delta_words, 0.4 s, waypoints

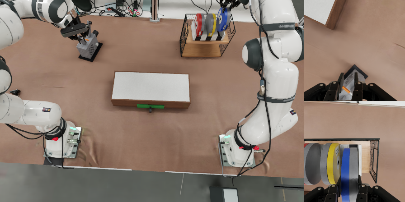R 448 761 917, 2 100 -1, 100 -2 2, 33. L -394 819 736, 0 100 -1, -92 0 -39, 26. Camera 1116, 1 92 40, 100 -1 0

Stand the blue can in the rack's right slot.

R right 7 up 1 away 5 cw 1 tipleft 1 close 33 L right 0 close 1
